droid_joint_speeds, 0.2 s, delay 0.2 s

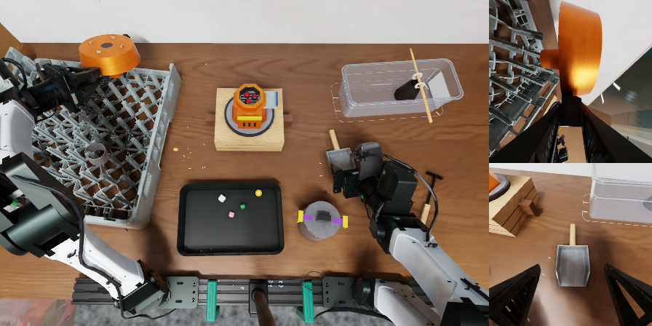R joints -2 70 17 14 -12 -9, 313 -236 69, 77 16 -62, 20 -98 0, 89. L joints 33 119 96 -28 64 -54, 492 401 204, 73 -59 -35, 40 -6 92, 24. Camera 64 35 789, 33 1 -94, 1 -100 0

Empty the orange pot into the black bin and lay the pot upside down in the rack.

[0.00, 0.00, 0.00, 0.00, 0.00, 0.00, 0.00, 0.01, -0.01, -0.03, 0.03, 0.00, -0.03, 1.00]
